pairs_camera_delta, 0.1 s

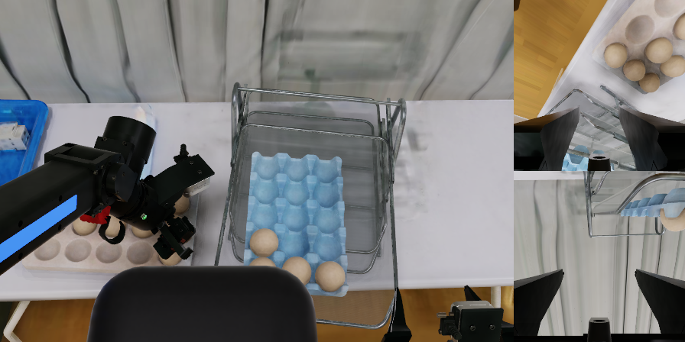R 217 156 655, -5 -73 68, -100 2 -6, 86. L -122 86 811, 32 35 88, -61 -64 48, 47. Camera 856, 3 -59 -80

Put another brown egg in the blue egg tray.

R: position x=+0 y=+0 z=+0 | L: position x=-16 y=+21 z=+45 rotation rx=+1.4 ry=+2.5 rz=+1.9 grip=-1
